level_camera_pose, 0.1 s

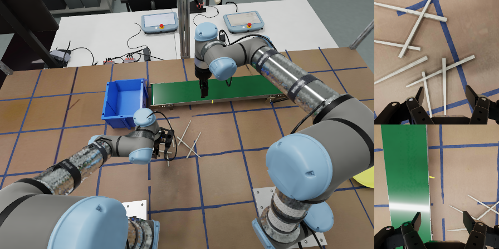R 58 727 566, 0 100 0, 9 0 -100, 76. L -153 897 336, 7 100 -2, -22 0 -98, 78. Camera 946, -2 89 46, 100 2 0
R515682392500600500509500400076 L462724334507600498478500402078

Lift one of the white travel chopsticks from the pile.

R515682392500600500509500400036 L462727334507600498478500402037
